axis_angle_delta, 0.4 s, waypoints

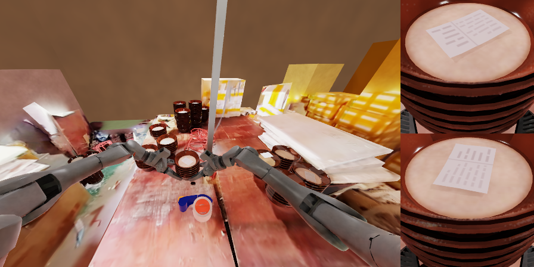R 554 54 41, 30 64 -71, 91 -42 0, 119. L 563 157 42, 19 -68 -71, -96 -27 0, 119. Base. Camera 42 23 644, 86 -1 -51, 0 -100 0

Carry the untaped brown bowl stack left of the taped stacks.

right position: 0.0 0.2 1.3; rotation: -0.44 0.30 -0.84 2.7
left position: 0.3 -0.1 1.3; rotation: 0.40 0.24 -0.89 2.0; gripper: 11.9
base: 0.0 0.0 0.0
